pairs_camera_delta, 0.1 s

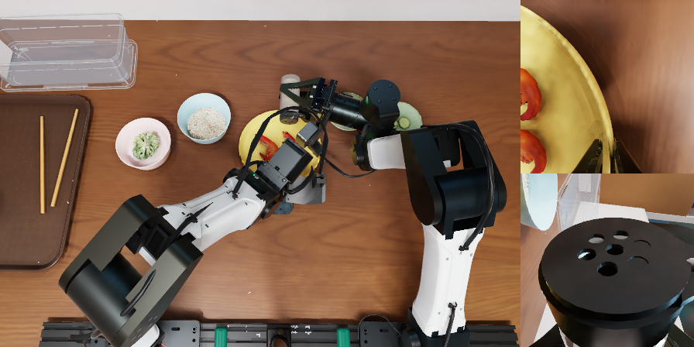R 53 -163 751, -95 -31 9, -2 -23 -97, 37. L 46 24 806, 23 -6 97, 1 100 6, 6. Camera 790, 0 -34 -94

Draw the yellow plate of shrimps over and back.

R: position x=+21 y=-1 z=-2 rotation rx=+0.1 ry=-0.6 rz=-1.0 grip=-37 | L: position x=+0 y=+0 z=+0 grip=-3
